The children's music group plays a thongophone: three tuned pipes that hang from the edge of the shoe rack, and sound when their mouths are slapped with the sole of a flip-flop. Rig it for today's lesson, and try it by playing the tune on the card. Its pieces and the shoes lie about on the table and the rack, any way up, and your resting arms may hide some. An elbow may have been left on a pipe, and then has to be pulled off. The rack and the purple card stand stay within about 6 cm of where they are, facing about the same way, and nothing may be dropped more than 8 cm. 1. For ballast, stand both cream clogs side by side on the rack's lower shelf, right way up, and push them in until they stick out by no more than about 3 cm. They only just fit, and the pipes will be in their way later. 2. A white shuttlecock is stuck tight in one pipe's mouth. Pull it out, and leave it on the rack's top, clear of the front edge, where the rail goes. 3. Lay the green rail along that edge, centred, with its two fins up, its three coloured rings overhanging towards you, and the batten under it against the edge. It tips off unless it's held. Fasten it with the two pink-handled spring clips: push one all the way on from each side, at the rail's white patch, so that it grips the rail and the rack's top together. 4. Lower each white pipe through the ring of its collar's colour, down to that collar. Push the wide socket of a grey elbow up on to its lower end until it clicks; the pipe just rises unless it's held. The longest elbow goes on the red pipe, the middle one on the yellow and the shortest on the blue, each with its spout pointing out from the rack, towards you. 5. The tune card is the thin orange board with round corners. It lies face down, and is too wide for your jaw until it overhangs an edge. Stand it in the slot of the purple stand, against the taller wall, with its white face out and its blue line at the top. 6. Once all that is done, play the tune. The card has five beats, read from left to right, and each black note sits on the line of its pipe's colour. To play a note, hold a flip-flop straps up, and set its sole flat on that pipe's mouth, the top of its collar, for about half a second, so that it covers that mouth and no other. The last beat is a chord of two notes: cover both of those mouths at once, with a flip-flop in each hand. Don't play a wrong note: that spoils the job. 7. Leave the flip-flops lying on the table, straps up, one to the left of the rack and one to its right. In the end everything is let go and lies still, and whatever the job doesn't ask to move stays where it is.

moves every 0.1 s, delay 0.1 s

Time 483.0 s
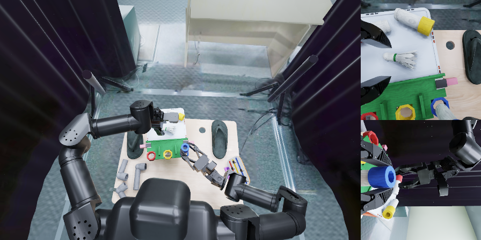C563 R500735330431498572572500569043e607701248 L471750360518598508491509401060e396669313

L488498481501496502500
L488499480500496501500
L481499476501493502500
L477500470501492502500
L488499481501495501500
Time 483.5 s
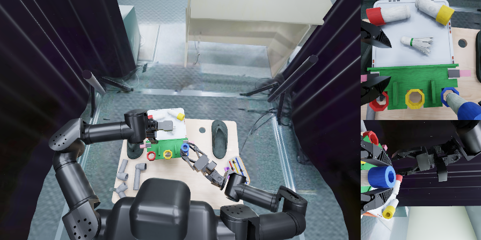C563 R500735330431498572572500569043e607701248 L462750348512598512503512401060e389671310

L488500480501495501500
L482501475501493502500e490497494
L477501471501492502500
L484498486501494502500
L484502485501494502500
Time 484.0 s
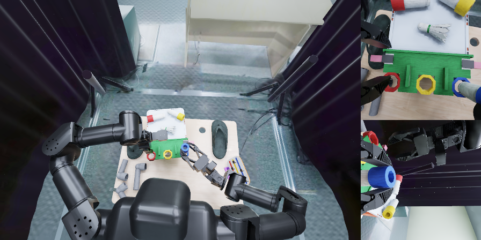C563 R500735330431498572572500569043e607701248 L454750336508599515514514402060e383673307

L480505478502492502500e486487491
L475509473501491503500e482481487
L483504485501495503500
L484507483500496502500
L482510478501493502500
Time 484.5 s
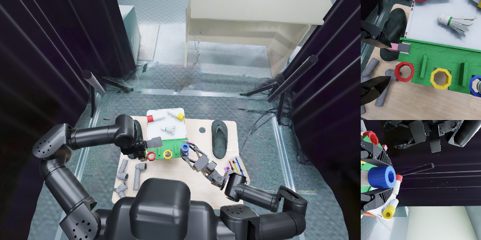C563 R500735330431498572572500569043e607701248 L446753327503598518525517405060e378668303

L476515471501492503500e484492486
L485509482500496502500e490490491
L485510482500496502500
L484515480502493502500
L479521471500493502500
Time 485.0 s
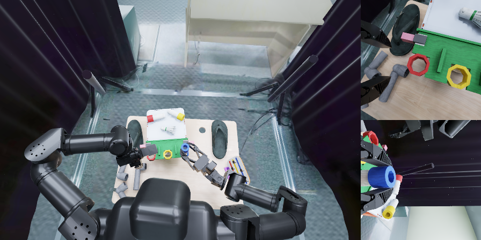C563 R500735330431498572572500569043e607701248 L437758318497598521535521409060e372667298

L487513480499496501500
R499503500 L488514482499496501500
R499505501501500500490 L485518480501494502500
R498507500 L481524473500493502500
R499506499 L489515481499497501500
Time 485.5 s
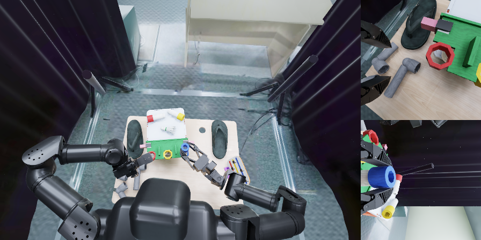C563 R500736331430497572572499570043e606702249 L429767308492597522544523413060e367672292

R499505499 L489514482499496501500
R499505499 L485518480501494502500
R499506499 L481524472500493502500
R499504499 L489515481499496501500
R499504499 L489515481499496501500
